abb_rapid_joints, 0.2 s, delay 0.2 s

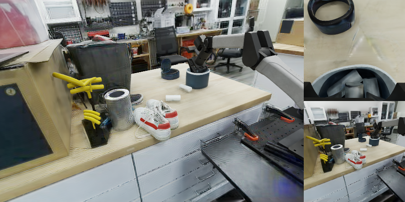R joints -4 154 148 -45 0 0, 622 -40 58, 61 -4 -79, -7 -100 0, 47. Camera -95 582 404, 81 -34 -48, -42 -90 -8
MoveAbsJ [-3.6,154.4,147.7,-45.5,0.3,0.3], vmax, fine, tool0;
g_MoveTo 47.1;

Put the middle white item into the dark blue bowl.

MoveAbsJ [-3.6,154.7,148.7,-45.9,0.5,0.2], vmax, fine, tool0;
g_MoveTo 45.9;
